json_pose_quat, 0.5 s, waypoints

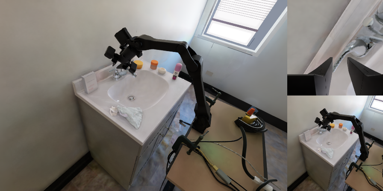R 556 72 109, 63 0 -78, -64 -56 -52, 22. Camera 70 576 519, 35 -66 -66, -80 -57 15
{"arm": {"position": [0.556, 0.072, 0.109], "rotation": [0.158, -0.832, 0.443, -0.295], "gripper": 0.022}}

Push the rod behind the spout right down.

{"arm": {"position": [0.563, 0.042, 0.104], "rotation": [0.093, -0.907, 0.270, -0.308], "gripper": 0.015}}
